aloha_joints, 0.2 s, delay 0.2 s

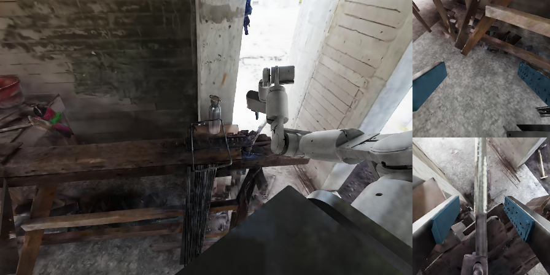R joints -47 66 123 -70 -18 92 21, 539 -757 90, 18 -42 -89, -92 -39 0, 56. L joints -79 -89 104 -98 20 43 -22, 506 430 -125, 73 3 -68, 1 -100 -4, 94. Torso joints 337. Base. Head -36 40. Camera 46 -32 662, 62 -45 -64, -59 -81 0
[-1.385, -1.558, 1.819, -1.710, 0.346, 0.757, -0.380, 1.00, -0.823, 1.149, 2.155, -1.219, -0.319, 1.604, 0.362, 0.60, 0.337, 0.000, 0.000, 0.000, -0.628, 0.697]

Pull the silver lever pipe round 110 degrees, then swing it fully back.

[-1.385, -1.558, 1.819, -1.710, 0.346, 0.757, -0.380, 1.00, -0.831, 1.116, 2.166, -0.994, -0.300, 1.398, 0.404, 0.51, 0.337, 0.000, 0.000, 0.000, -0.627, 0.697]
